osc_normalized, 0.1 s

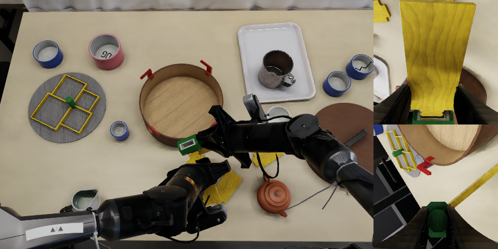R 251 -38 163, 17 77 -61, -48 -48 -74, 18. L 184 -24 152, 50 -21 -84, -27 88 -39, 43. Camera 8 -16 849, 37 3 -93, 3 -100 -1

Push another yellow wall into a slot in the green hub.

[0.000, 0.000, 0.000, 0.000, 0.000, 0.000, 1.00, 0.007, 0.002, 0.004, 0.000, 0.000, 0.000, 0.35]
